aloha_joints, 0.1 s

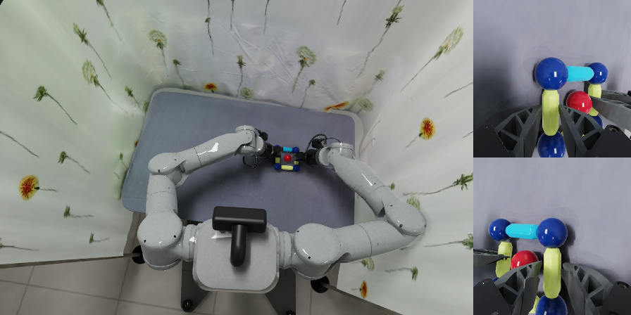R joints -26 -16 -3 -98 119 39 -9, 393 -250 21, 23 45 -86, 3 -89 -46, 27. L joints 34 -74 -9 -79 -142 24 46, 397 -159 19, 4 -60 -80, 2 -80 60, 18. Camera -5 8 1216, 31 1 -95, 7 -100 1
[0.598, -1.295, -0.161, -1.374, -2.478, 0.422, 0.797, 0.23, -0.461, -0.276, -0.055, -1.714, 2.078, 0.679, -0.151, 0.35]

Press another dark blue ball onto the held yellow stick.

[0.598, -1.295, -0.161, -1.373, -2.479, 0.423, 0.798, 0.05, -0.461, -0.276, -0.055, -1.714, 2.078, 0.679, -0.151, 0.43]
